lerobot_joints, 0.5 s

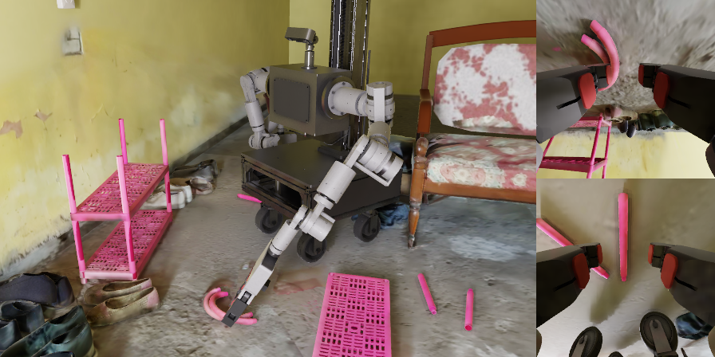R joints -104 94 -98 -112 7 125 -60, -225 -513 96, -1 1 -100, -94 34 2, 106. L joints 8 49 53 -58 4 -26 88, 599 371 72, 34 -36 -87, 76 65 2, 69. Camera 1239 1547 1042, -52 -78 -34, -83 56 0
{"right_j1.pos": -104.0, "right_j2.pos": 94.1, "right_j3.pos": -97.7, "right_j4.pos": -111.7, "right_j5.pos": 6.6, "right_j6.pos": 124.5, "right_j7.pos": -59.9, "right_grip.pos": 100, "left_j1.pos": 8.1, "left_j2.pos": 49.3, "left_j3.pos": 52.8, "left_j4.pos": -57.9, "left_j5.pos": 4.0, "left_j6.pos": -26.0, "left_j7.pos": 87.9, "left_grip.pos": 65}

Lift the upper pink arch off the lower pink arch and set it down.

{"right_j1.pos": -103.8, "right_j2.pos": 94.0, "right_j3.pos": -97.8, "right_j4.pos": -111.4, "right_j5.pos": 6.5, "right_j6.pos": 124.5, "right_j7.pos": -59.8, "right_grip.pos": 100, "left_j1.pos": 9.4, "left_j2.pos": 49.7, "left_j3.pos": 52.2, "left_j4.pos": -57.0, "left_j5.pos": 3.6, "left_j6.pos": -25.9, "left_j7.pos": 88.5, "left_grip.pos": 65}
